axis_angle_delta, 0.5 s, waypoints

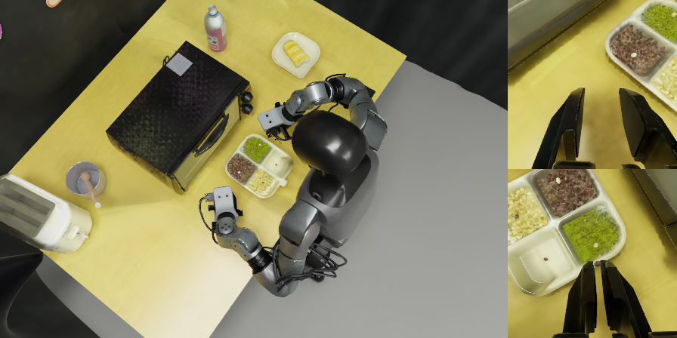R 232 -65 87, 24 47 -85, 89 -47 0, 5. L 223 159 66, 55 -56 -62, -71 -70 0, 30. Camera -13 325 1232, 18 -23 -96, -79 -62 0

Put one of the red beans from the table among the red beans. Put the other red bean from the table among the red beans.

right position: 0.3 0.7 0.0; rotation: 0.13 0.45 0.88 1.0; gripper: 0.0
left position: -0.3 1.0 0.1; rotation: -0.82 -0.45 0.34 1.4; gripper: 3.0
